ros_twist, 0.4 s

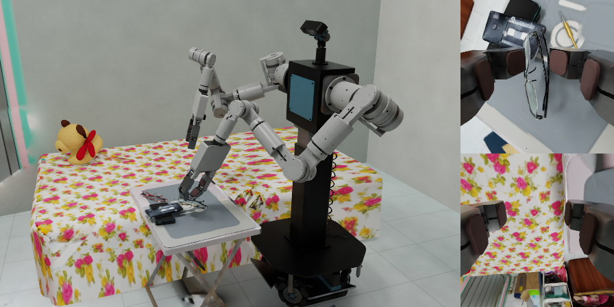R 497 -409 155, 26 -5 -97, 19 98 0, 101. L 632 56 74, 42 -19 -89, -83 -49 -29, 23. Camera 1028 1678 881, -32 -88 -34, -94 34 0

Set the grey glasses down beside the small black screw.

right_twist: {linear: {x: 0.000, y: 0.000, z: 0.000}, angular: {x: 0.00, y: 0.00, z: 0.00}}
right_gripper: {position: 0.101}
left_twist: {linear: {x: -0.049, y: -0.408, z: -0.067}, angular: {x: -0.06, y: 0.02, z: -0.86}}
left_gripper: {position: 0.022}
